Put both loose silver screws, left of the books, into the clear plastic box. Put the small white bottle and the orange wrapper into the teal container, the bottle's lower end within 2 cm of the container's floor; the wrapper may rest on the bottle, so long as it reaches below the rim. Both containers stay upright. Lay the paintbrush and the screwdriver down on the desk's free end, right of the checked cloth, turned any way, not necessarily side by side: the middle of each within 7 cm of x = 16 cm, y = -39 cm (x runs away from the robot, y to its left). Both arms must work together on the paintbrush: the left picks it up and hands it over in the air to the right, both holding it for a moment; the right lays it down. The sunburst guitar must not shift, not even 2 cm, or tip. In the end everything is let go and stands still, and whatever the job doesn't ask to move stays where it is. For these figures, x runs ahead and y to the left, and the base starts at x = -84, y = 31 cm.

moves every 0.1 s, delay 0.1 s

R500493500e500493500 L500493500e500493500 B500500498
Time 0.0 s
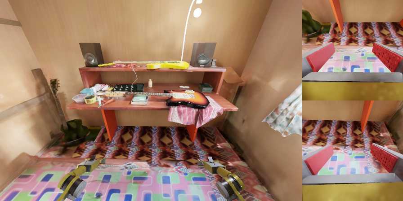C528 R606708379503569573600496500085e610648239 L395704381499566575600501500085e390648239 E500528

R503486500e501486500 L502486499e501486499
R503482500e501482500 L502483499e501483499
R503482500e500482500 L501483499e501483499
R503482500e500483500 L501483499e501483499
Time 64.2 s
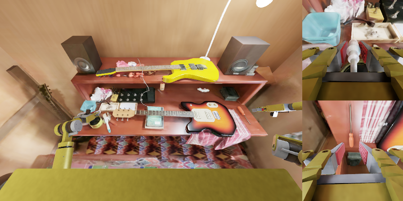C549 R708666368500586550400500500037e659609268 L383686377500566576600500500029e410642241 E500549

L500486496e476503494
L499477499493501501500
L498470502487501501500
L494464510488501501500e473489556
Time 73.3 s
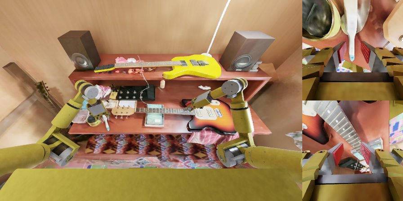C548 R565654368459587528442499418043e608626285 L411679354501600501588499547037e384621290 E500549

L499516499
L499511499
L500507499
L500503500500500500495
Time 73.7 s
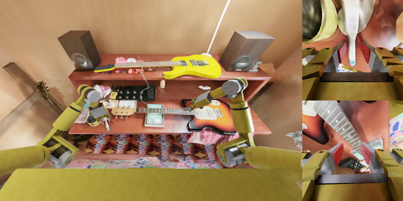C548 R565654368459587528442499418043e608626285 L411685354501600501589499546037e383623288 E500549

L499501500500500500495
L500500500500500500490
L500500500500500500490
L500500500500500500490
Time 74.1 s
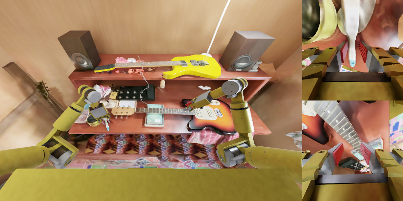C548 R565654368459587528442499418043e608626285 L411685354501600501589499546026e383623288 E500549

L500500500500500500490
L500500500500500500490
L500501500500500500495
L500501500500500500495
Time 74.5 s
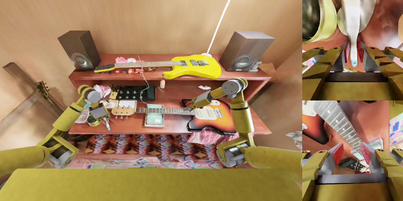C548 R565654368459587528442499418043e608626285 L411685354501600501589499546020e383623288 E500549

L500500500499500500495
L500500500500500500505
hold
hold
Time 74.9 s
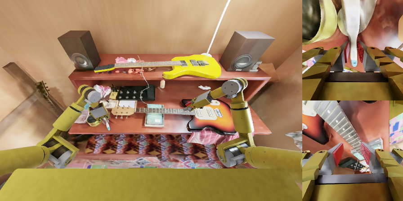C548 R565654368459587528442499418043e608626285 L411685354501600501589499546020e383623288 E500549

hold
hold
R493499498 L500495500
R486498495 L500490500
R470496490501499501500 L500476500
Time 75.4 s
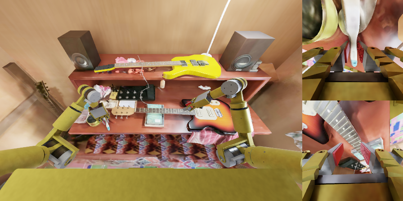C548 R563654368459587529442500419043e606626285 L410684353500600501589500546020e383622288 E500549

R457494485501498501500 L500464500
R451493482500497500500 L502457502
R448492482 L504453502
R447492482 L518462501500495500500
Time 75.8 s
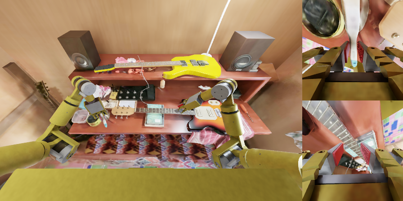C548 R545651362459587528444500417043e597627285 L410668353500600500589500546020e385618293 E500549

R447492482500498500500e484497503 L531471500500491500500
R447492481500497500500e489495506 L549483498500487500500
R450492482501497500500 L563494497500483500500
R448492482 L569497496500483499500
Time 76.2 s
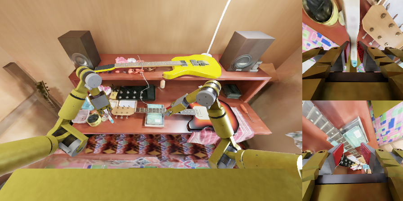C549 R523647353458587527446500416043e588625285 L426658352500600500579500562020e398614298 E500549

R447492481500498500500 L567497495500482499500
R447492481500497500500e484488511 L566496494500483500500
R448492482e488486513 L562496494500484500500e535485503
R453493484501497500500 L545498495500489499500e517487506
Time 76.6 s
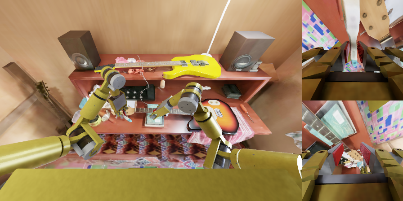C549 R500644344457586526448499415043e578621286 L455657349500600499558500582020e419611298 E500549

R453493483 L526499498500494500500
R467495488 L512499499500497500500
R479496492e500487514 L503499500
R491498497e505491512 Le489496508
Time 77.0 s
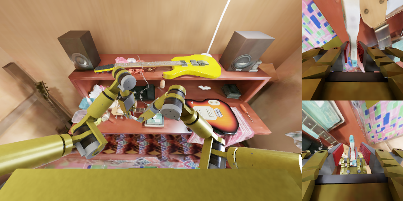C549 R482641338455586525449499414043e570617288 L465656348501600499551500586020e424607299 E500549

Le489496508
L498500501
hold
hold
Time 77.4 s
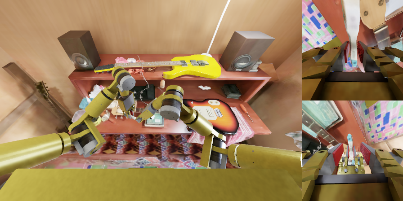C549 R481641338455586526450500414043e571615291 L465656349500600500551500586020e422607301 E500549

hold
hold
hold
hold
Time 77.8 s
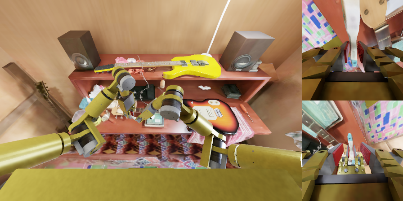C549 R481641338455586526450500414043e571615291 L465656348500600499551500586020e422607301 E500549

hold
R499504501
R497507502
R495515505500499499500e509496508
R493522507e511496509
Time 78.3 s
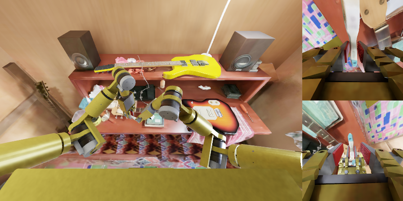C549 R480643339455586525450500413043e572615291 L465656348500600499551500586020e422607301 E500549

R493524509
R492525509
R493520506
R494515503
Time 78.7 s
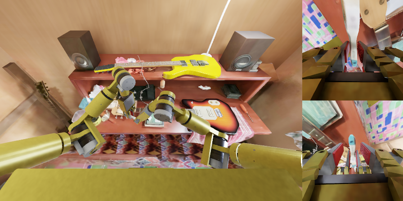C549 R477653343456586525450500413043e574615292 L465656348500600499551500586020e422606301 E500549

R496510502
R498506501e501497504
R499502501499500500495e502496505
R501501501499500499495
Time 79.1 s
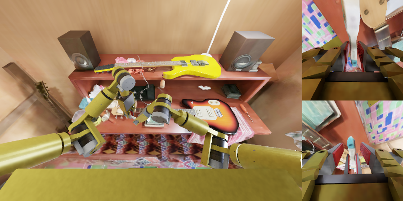C549 R475657343456586525451500413043e574615292 L465656348500600499551500586020e422606301 E500549

R500500500500500500495
R500500500500500500490
R500500500500500500495
R499499500500500500490
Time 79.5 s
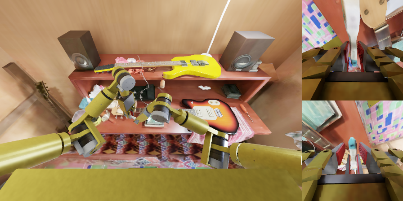C549 R475657344457587525450500413032e575615293 L465656348500600499551500586020e422606301 E500549

R500501500500500500490
R500500500500500500495
R500501499500500500490
R500500500500500500490
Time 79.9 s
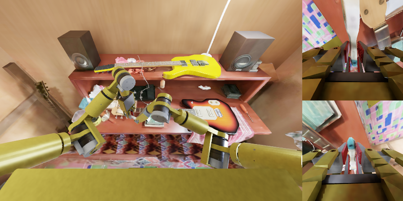C549 R475657343457587524451500413021e575615293 L465656349501600500550500586020e422606301 E500549

R501500500500500500495
R499500500500500500490
R500501500500500500495
R500500500500500500495
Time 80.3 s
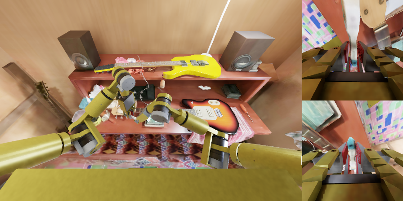C549 R475657343457587524451500413020e574615293 L465656349501600500551500586020e422606301 E500549

R500500500500500500495
R500500500500500500505
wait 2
L500500500500500500520
L500500500500500500520
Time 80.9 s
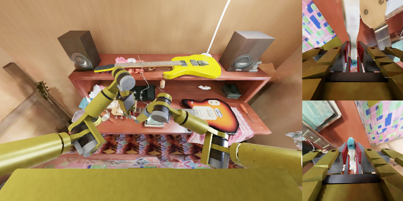C549 R475657343457587524451500413020e574615293 L465656349501600500551500586022e422606301 E500549

L500501500500500500515
hold
hold
hold
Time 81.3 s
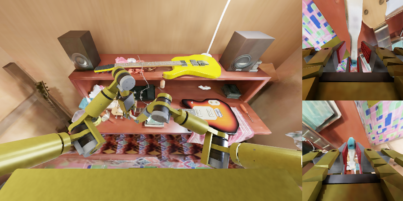C549 R475657343457587524451500413019e574615293 L465656349501600500550500586038e421606301 E500549

hold
L500495500
L500489500
L498480501e491485513
L495473502500501500500e487480517
R509500503 L474483508501507501495
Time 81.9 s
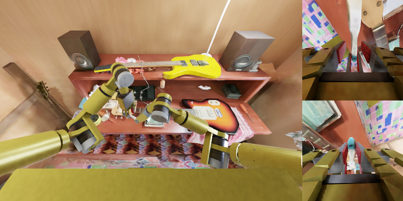C549 R475657343457587524451500413019e575615293 L465650348501600499551500586038e419603304 E500549

R518500506500501500500 L459496512501511500495
R536500512500502500500 L448506514500512500490
R552499517500503500500 L441511516500514501492e446500504
R561500520500504500500 L438512516500514501490e445499501
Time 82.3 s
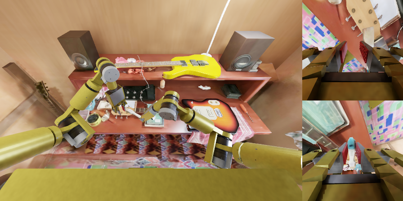C548 R487657348457587525449500414019e583617294 L447649354500600500566500576029e405602308 E500549

R562500520501503500500 L438512516500514501492
R565500521501504500500 L437512516500514501490
R565501521500504500500e535509491 L437512515500514501491
R564500521500504500500e531507489 L438512515500513500492
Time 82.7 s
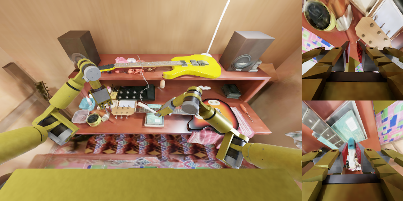C549 R513656356458586528445500416019e601620292 L420653360500600500582500557015e383600306 E500549

R563499520500505500500 L439512514500513500494
R564500518500505500500 L441515513500510501495
R564500517500505500500 L443517511500507501495e474498489
R565500514500506500500e527502487 L449519508500504500500e480501489
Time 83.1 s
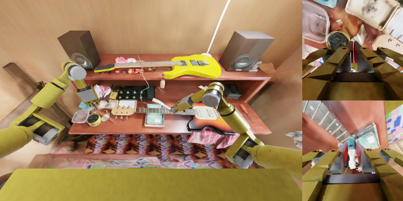C549 R537656363459586530441500420019e614621289 L398658366500600500591500542002e368598303 E500549

R565500513500507500500e523503485 L455521506
R564500511500508500500 L469515503
R565500509500509500500 L481509501
R565500507500509500500 L491505501
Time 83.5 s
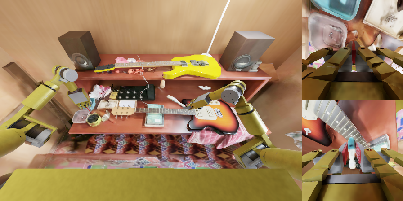C549 R568655369463586535432500427019e627622282 L378666369500600500592500539000e361598299 E500549

R567500506500510500500e518501485 L498501500
R567501504500511499500e513502484
R565501503500511500500
R566500502500512500500
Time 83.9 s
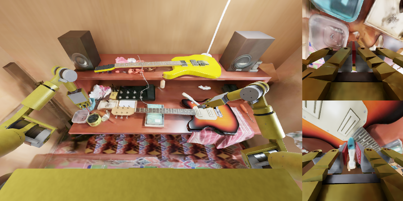C549 R597655372468586540422500438019e636622275 L377667369500600500592500539000e360598299 E500549

R567500502500512500500
R567501501500511500500
R566501500499512500500e507498492
R565501497500512500500e505499494
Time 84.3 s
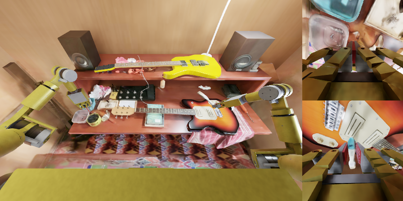C549 R626656372476586544412500453019e644620269 L377667369500600500592500539000e360598299 E500549

R563500495500511500500
R565501491499511500500
R565501489500511500500
R564502486500510500500
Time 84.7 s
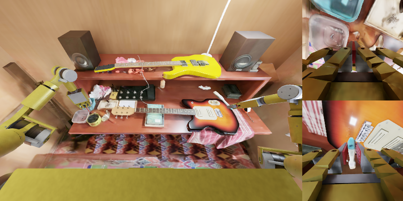C549 R654656369483586548405499468019e649618266 L377667369500600500592500539000e360598299 E500549

R562502484500510500500e509496492
R564502481500511499500e507496492
R562502479500510500500
R562502478500509500500
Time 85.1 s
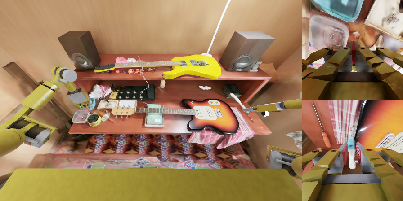C549 R681657362491586550401500483019e654615261 L377667369500600500592500539000e360598299 E500549

R562502478500510500500
R559506479500509500500
R556509480500508500500
R541521486500506500500e505494501
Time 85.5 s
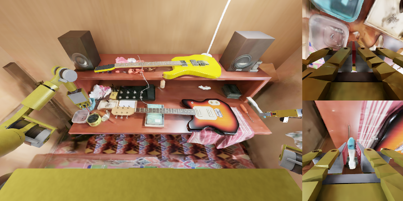C549 R707659353498586550400500496019e660611258 L377667369500600500592500539000e360598299 E500549

R528531491500503500500e500499503
R515526495
R508517497
R503509499
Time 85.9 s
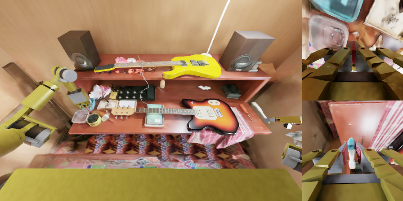C549 R718670349500587550400500500019e661609258 L377667369500600500592500539000e360598299 E500549

R500502500
R500500500
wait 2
R500504500 L499504503
R500508500 L499507505500498500500
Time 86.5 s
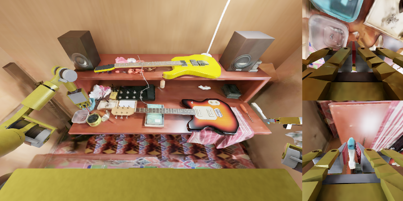C549 R719672349500586550400500501019e661609258 L377667370500600500592500539000e360598299 E500549

R500516500 L498513508500496500500
R500523499 L497520511500495500500
R499523499 L499526506
R499520499 L500529500
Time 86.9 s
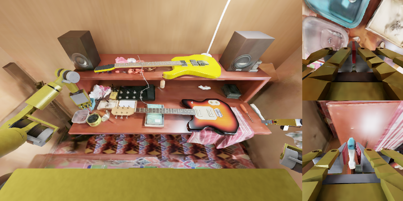C549 R720678349500586551400500501019e660610258 L376674373500600501590500544000e362598300 E500549

R499514499 L500524498
R500509499 L500516499
R500506500 L500510500
R500504500 L500505499
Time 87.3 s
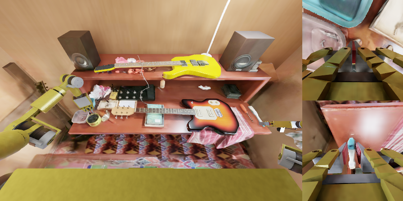C549 R719683349500586551400500501019e659611258 L376682374500600501590500545000e364600299 E500549

R499502500499500500519 L500502499
R500500500499500500519
R500500500500500500515
hold
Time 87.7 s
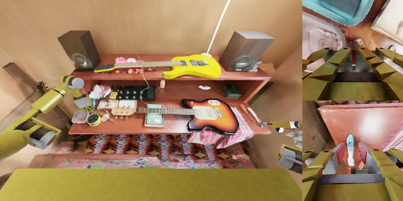C549 R719684349500587550400500501036e659611258 L376683373500600500590500545000e364601299 E500549

hold
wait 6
R500493499
R500485499
R501471498
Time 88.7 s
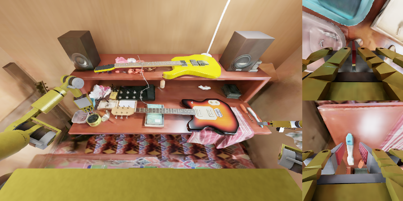C549 R718682349500587550400499500037e659611258 L376683373500600500590500545000e364601299 E500549

R501458496
R502454496
R502454497
R501466498
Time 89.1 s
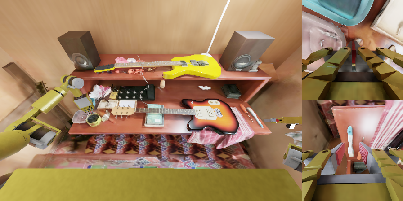C549 R718666347500587549400499500037e662608257 L376683373500600500590500545000e364601299 E500549

R501479499
R500490499
Re498500505
Re498501505
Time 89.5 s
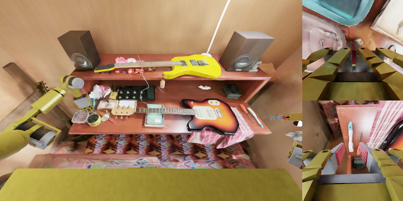C549 R719657346500587550400500501037e663606257 L376683373500600500590500545000e364601299 E500549

hold
hold
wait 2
L500501501
L500502500
